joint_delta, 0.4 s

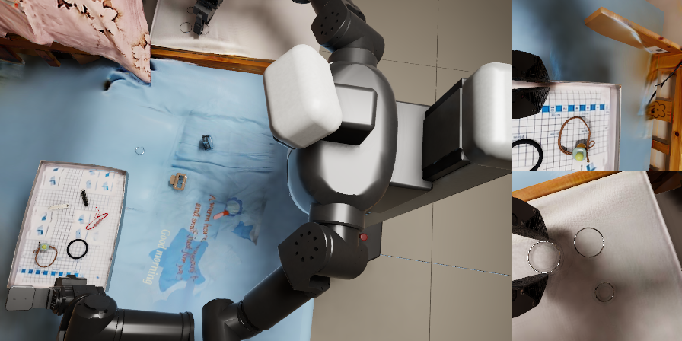R joints -42 -60 30 -63 -93 69 -29, 466 -548 132, 24 -9 -97, -34 -94 0, 44. L joints -47 38 -8 -78 62 77 26, 648 410 275, 64 4 -77, 9 -100 2, 3. Camera 137 279 1263, 4 -26 -96, -99 -16 0

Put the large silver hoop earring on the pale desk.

R498503508506510495513497 L500500500500500500500497
